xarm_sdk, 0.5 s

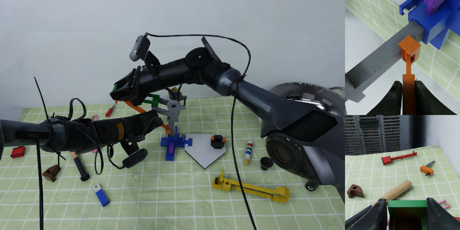R 451 174 215, 10 94 -32, 99 -10 0, 30. L 434 86 100, 61 -61 -51, 10 70 -71, 10. Camera 13 14 547, 71 4 -70, 0 -100 -7
right.set_servo_cartesian([451.4, 174.3, 214.8, 179.9, -71.1, 84.3])
right.set_gripper_position(251)
left.set_servo_cartesian([433.8, 86.2, 99.9, -125.5, 29.2, -153.9])
left.set_gripper_position(81)

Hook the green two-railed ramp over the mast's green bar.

right.set_servo_cartesian([451.4, 176.1, 209.4, 179.5, -68.5, 84.7])
right.set_gripper_position(0)
left.set_servo_cartesian([432.9, 86.1, 99.5, -125.6, 29.4, -154.2])
left.set_gripper_position(0)
